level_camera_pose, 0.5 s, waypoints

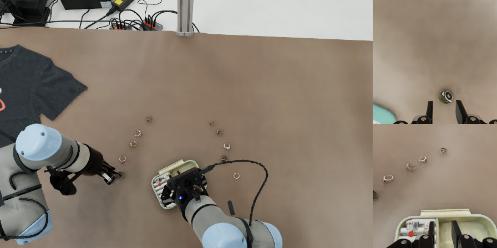R -12 761 158, -32 74 60, 89 3 45, 24. L -208 800 178, 30 95 -2, -70 24 68, 31. Camera 844, 2 92 40, 100 -3 0
R497690290468574560589503545024 L448700295530595498430524568031

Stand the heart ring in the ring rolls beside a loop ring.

R504684291468575558590504544025 L448700295531595498433523571031
